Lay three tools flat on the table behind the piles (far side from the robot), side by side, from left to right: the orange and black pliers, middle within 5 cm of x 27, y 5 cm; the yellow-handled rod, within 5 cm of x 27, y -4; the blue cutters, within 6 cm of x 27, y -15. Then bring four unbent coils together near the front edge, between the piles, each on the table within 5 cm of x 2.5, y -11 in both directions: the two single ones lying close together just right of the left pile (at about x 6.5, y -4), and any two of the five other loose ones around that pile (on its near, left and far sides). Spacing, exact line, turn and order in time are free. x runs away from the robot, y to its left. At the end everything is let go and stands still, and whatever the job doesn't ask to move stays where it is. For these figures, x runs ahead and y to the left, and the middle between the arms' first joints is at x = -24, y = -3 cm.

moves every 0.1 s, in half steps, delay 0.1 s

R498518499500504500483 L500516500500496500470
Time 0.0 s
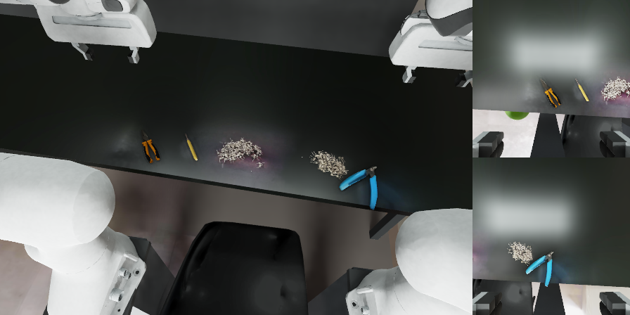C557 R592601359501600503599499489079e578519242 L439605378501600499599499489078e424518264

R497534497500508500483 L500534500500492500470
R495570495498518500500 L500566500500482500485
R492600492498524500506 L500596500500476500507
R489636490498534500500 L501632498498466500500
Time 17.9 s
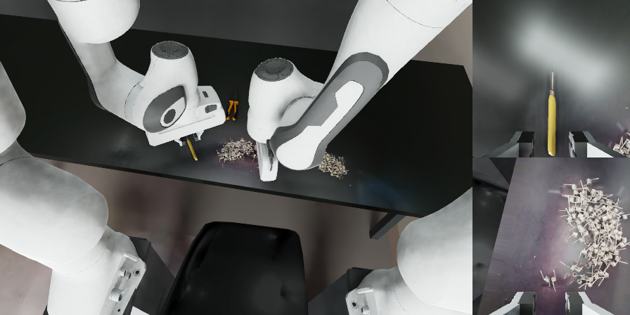C557 R518670362500600500494500600024e573528323 L470668374500600500592500540028e444520329

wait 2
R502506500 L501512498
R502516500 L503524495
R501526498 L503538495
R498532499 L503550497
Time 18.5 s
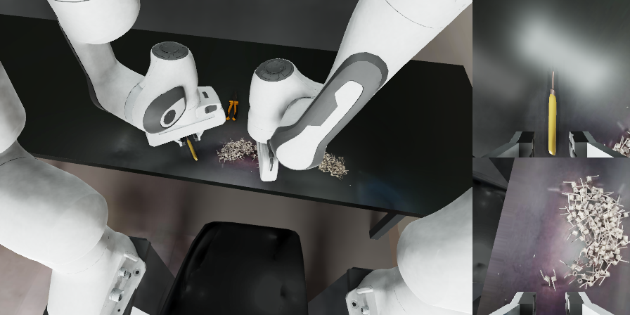C557 R519671362500600499495501600024e572529324 L470669374500600500592500540028e445521330

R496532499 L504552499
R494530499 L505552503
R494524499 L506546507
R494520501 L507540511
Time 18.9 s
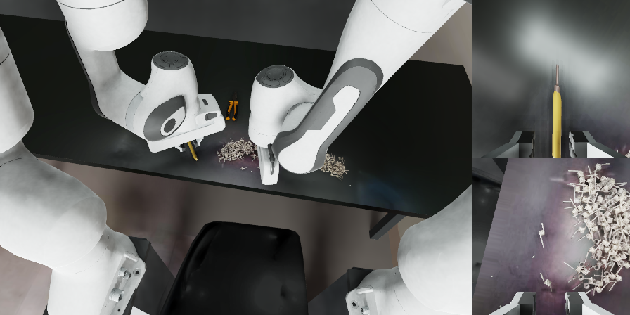C557 R519676362500600498493502600024e571531327 L470674372500600500592500540028e447523333

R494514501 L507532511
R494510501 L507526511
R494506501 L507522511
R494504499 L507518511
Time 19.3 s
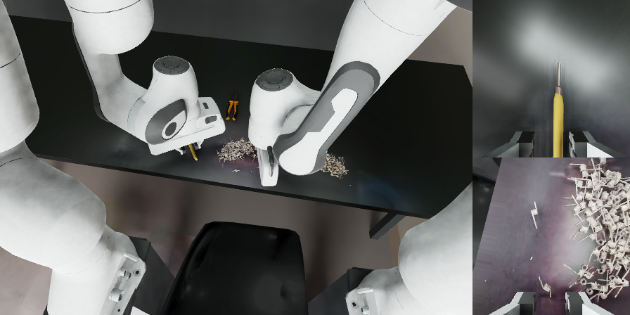C557 R519677362500600498493502600024e570532328 L470676372500600500592500540028e449525336

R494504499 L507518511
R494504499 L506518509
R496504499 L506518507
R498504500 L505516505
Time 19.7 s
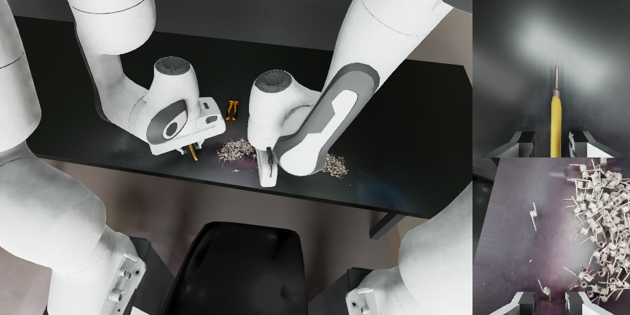C557 R519678362500600499494501600024e570533328 L470677373500600500592500540028e450526337

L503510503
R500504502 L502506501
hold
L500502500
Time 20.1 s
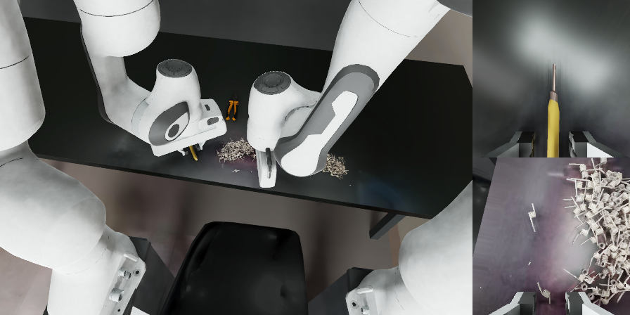C557 R519678362500600500494500600024e569533329 L471679373500600500592500540028e451527339

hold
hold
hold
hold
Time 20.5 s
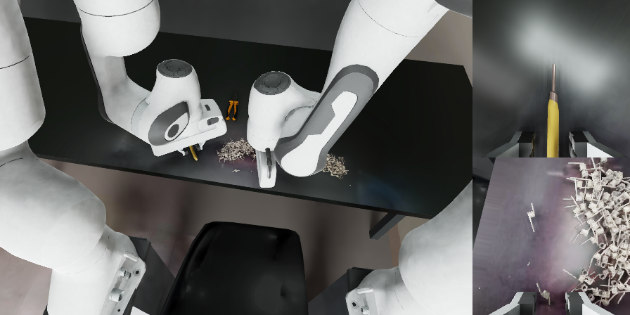C557 R518678362500600500494500600024e569533329 L471679373500600500592500540028e451527339

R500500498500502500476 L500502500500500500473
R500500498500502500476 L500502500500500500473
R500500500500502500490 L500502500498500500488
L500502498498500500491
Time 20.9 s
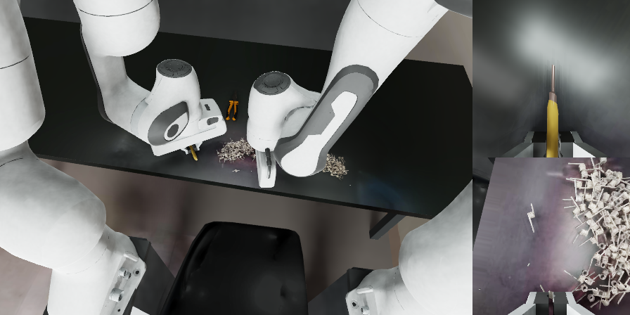C557 R518678362500600500495500600004e569533329 L470679374500600500592500540010e450527338

L500502498498500500491
L500502498498500500491
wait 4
R502492500 L500486500
R502482500 L502470500498502500491
R505468497 L517448510498508500491
R511454493 L532426521498514500491
R531448484 L563420546500524500491
R555448472 L584422566500530502491
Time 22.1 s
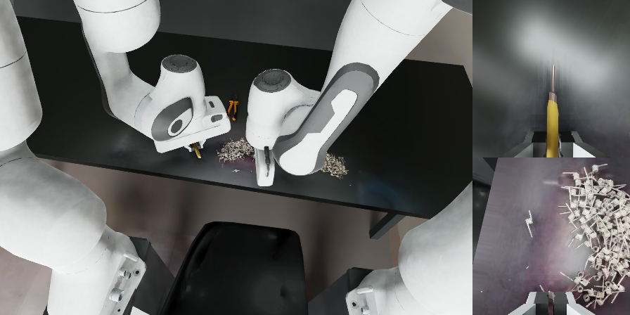C557 R517675362498600500497500600004e571532327 L476675376500600499593500536010e450526336

R578458458499496496496 L606440581500536502491
R591468451499496496496 L621458590500538502491
R588478448 L630476594499540502491
R582484449 L637490596499542502491
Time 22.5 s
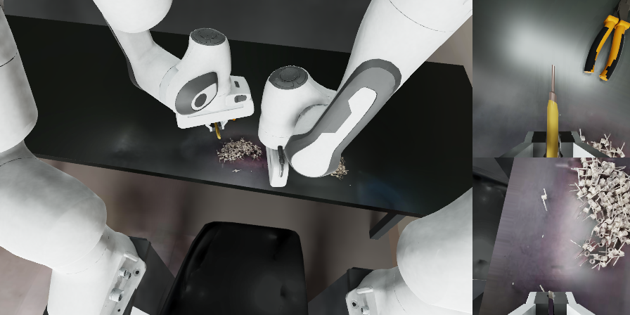C557 R527672358499600499497501600004e574527322 L493667388501600501598499520010e451526336

R572490458 L637502598497542503491
R563494464 L635508599497540503491
R553500473 L621516590497536503491
R544506477 L606522581496532501491
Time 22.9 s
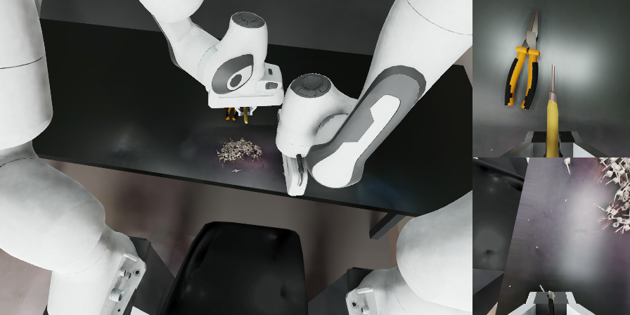C557 R536673353499600499496501600004e576525320 L512668401500600501600500502010e458533342

R531510482 L582528565496528501491
R517512484 L562530551496524501491
R505514486 L540528536499520502491
R500516490 L527522526499516502491
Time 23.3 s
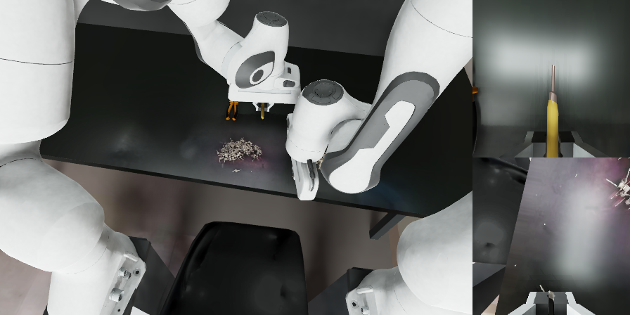C557 R540675351500600500495500600004e576526320 L522675408501600500600499492010e463542349

R498516492 L516512517499512502491
R500516498 L510504514500510502491
R498514500 L507496513500508502491
R499514502 L505496511500508502491
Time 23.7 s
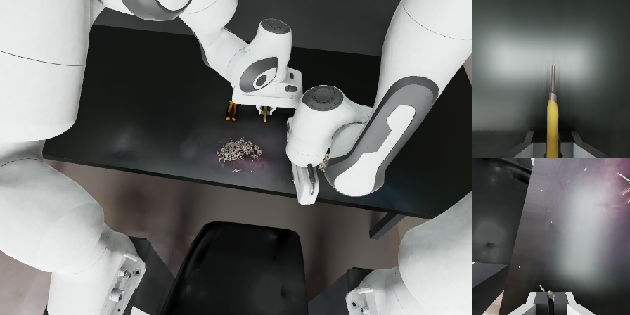C557 R541677350500600500495500600004e574527322 L524679409500600500599500490010e465546352

R496510501 L504496509500506502491
R496506501 L502496510500506502491
R496504501 L502496510500506502491
L502496510500506502491
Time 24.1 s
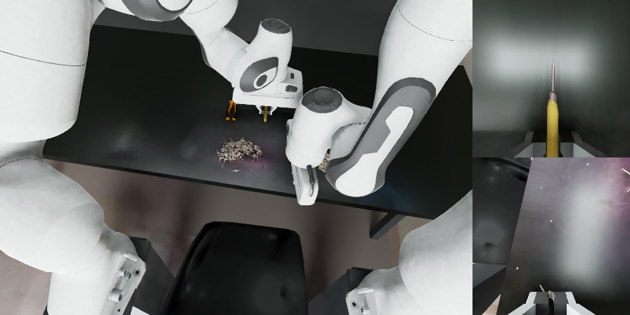C557 R540678350500600500495500600004e574528323 L524679409500600500599500489010e465546352

L502496510500506502491
L502496508500506502491
R498502500500500500514 L502496510500506502518
R500502500500500500511 L502498508500506502518
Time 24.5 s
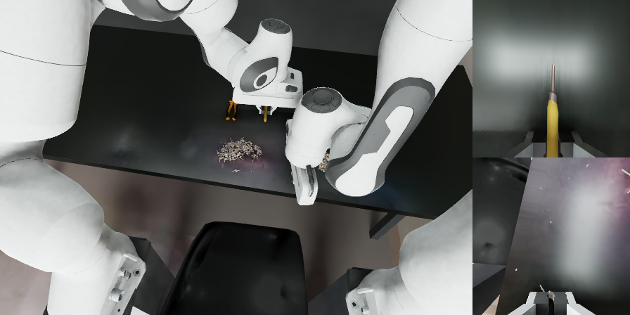C557 R540678350500600500495500600004e574528323 L524679409500600500599500489010e465546352

R500502500500500500510 L502498508500506502517
L500500500500500500500
hold
L500498500
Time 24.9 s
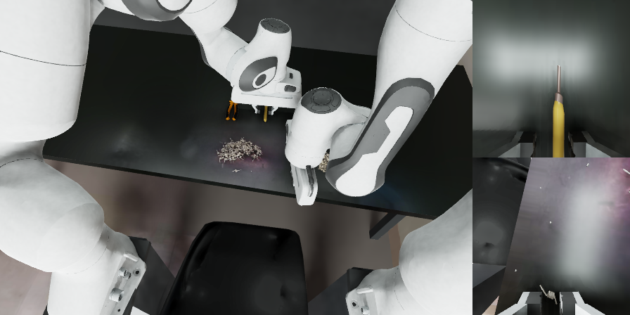C557 R540678350500600500495500600014e574528323 L523679409499600500599501489026e465546352

L500496498
L498494499
L498492499
L498490499
L497488497
L497486497
L495486497
L495484495
L495482495
L495482495
R500490500 L495464495
R500480500 L495446495
R496464501 L480414495
R496448501 L467384492
R486440501 L420368483
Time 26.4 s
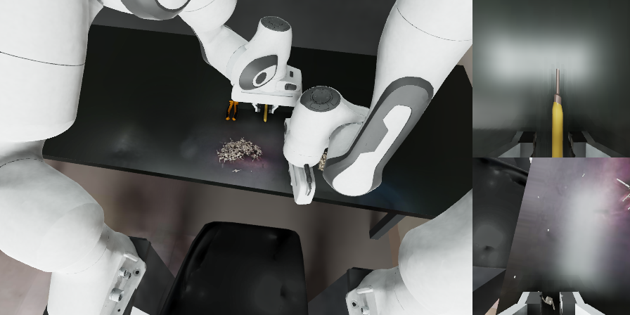C557 R537676351497600500496500600014e575527322 L522675410499600501599501489026e463543350

R475438500501498494500 L378364472
R453448501501498494500 L334380460496502499540
R436458501500498492500 L309398452496502499540
R419472505498496492500 L299416444498504499538
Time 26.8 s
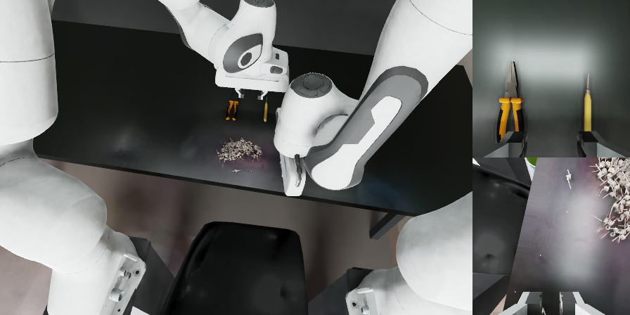C557 R529669352497600500497499600014e575524317 L505662411498600500599502489062e453532343

R408482512499498494500 L302428441499504496516
R407490514 L306436440501504496505
R409500514497502495500 L311440443503504495500
R420506511495502495500 L316442446503504495500
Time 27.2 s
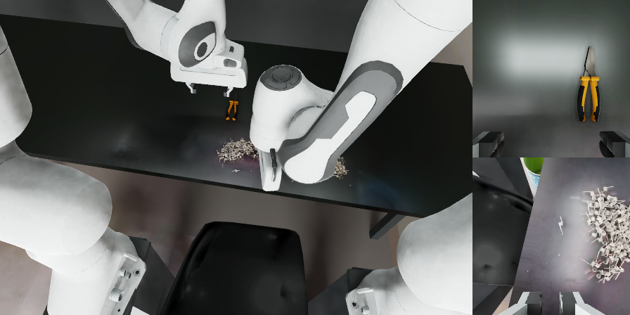C557 R515666355498600502495497600014e571524317 L476656406498600498599502488078e441523334

R430510509495502495500 L321444449503502495500
R442510508493502496500 L344448452505502495500
R452510506493504496500 L366452457505502497500
R460510506495504497500 L400460461505502497500
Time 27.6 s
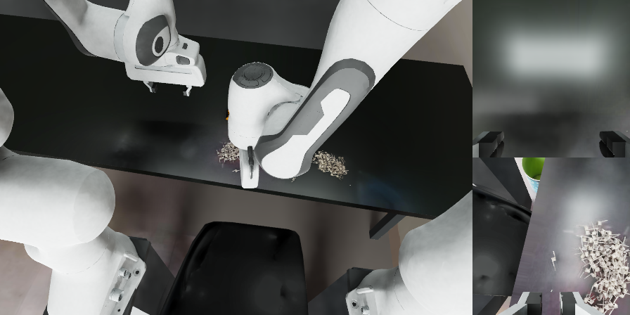C557 R506667356499600502495498600014e567527320 L451651403498600497599501488078e434518326

R466510504495504497500 L424464465505502497500
R480516501495502497500 L443470469505502497500
R490520500495502495500 L456474472505502497500
R498516500497502495500 L471478474503502495500
